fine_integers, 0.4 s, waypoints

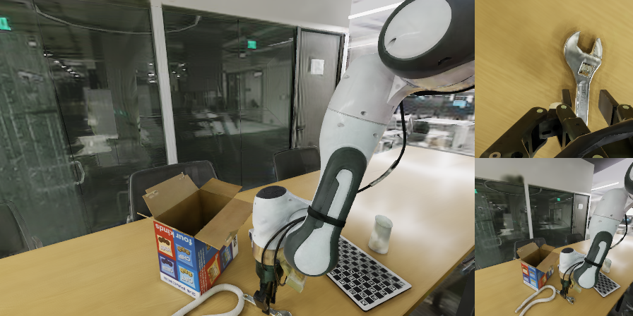R 479 169 30, 0 -1 -100, -57 82 -1, 36. Camera 62 431 608, 88 -38 -30, -40 -91 -3
47881,16914,2996,9381,-29930,111,3586

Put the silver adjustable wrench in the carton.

47999,17089,1415,9345,-29950,71,3609
